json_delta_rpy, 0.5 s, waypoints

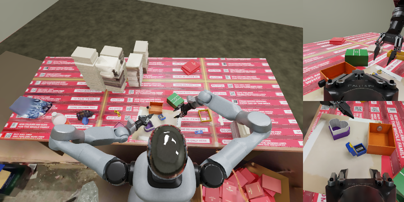R 492 -103 67, 2 61 -79, 100 3 4, 55. L 467 60 103, 68 -69 -26, -71 -70 0, 0. Camera -154 36 1192, 56 3 -83, 3 -100 -2

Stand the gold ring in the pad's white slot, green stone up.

{"right": {"position": {"x": -21.5, "y": 41.6, "z": 14.0}, "rotation": {"roll": -3.3, "pitch": 2.2, "yaw": -31.9}, "grip": 0.56}, "left": {"position": {"x": 0.1, "y": 0.1, "z": 0.0}, "rotation": {"roll": 0.0, "pitch": 0.0, "yaw": 0.1}}}
